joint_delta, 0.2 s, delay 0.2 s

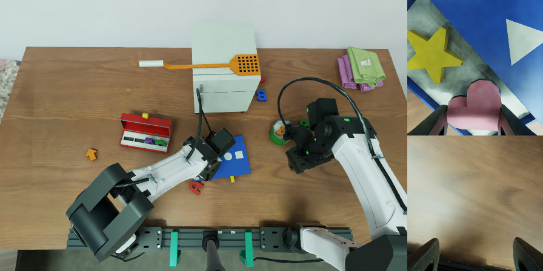R joints -1 82 60 -71 4 -23, 222 -268 135, -4 -6 -100, 36 -93 4, 56. L joints -48 103 60 -41 -6 -13, 232 30 41, 14 1 -99, -56 -83 -8, 39. Camera 67 33 794, 34 -1 -94, 0 -100 1

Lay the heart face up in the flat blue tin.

R500500500500500500501 L500506495499497500494
